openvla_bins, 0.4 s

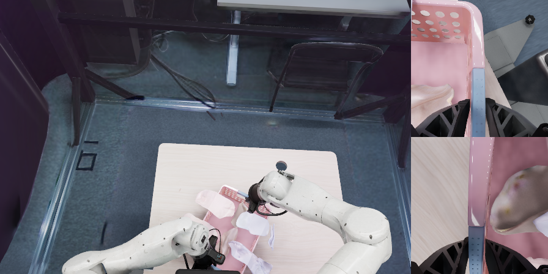R 160 229 1336, -29 28 91, -47 79 -39, 13. L 24 451 1210, 30 66 69, -47 73 -50, 14. Camera 1398, 2 -48 -88

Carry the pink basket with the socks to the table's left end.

129 132 126 129 137 145 0 110 121 132 127 137 146 0
